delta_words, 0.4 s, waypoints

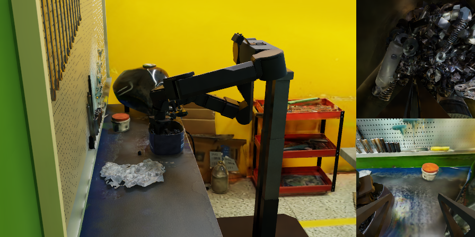R -85 664 2007, -93 35 -12, -12 3 99, 99. L -99 758 1831, -7 100 -6, 67 1 -74, 7. Camera 824, 0 34 94, 100 0 0

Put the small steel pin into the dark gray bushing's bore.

R right 0 L right 2 up 16 away 2 tipaway 1 ccw 1 tipright 2 close 7
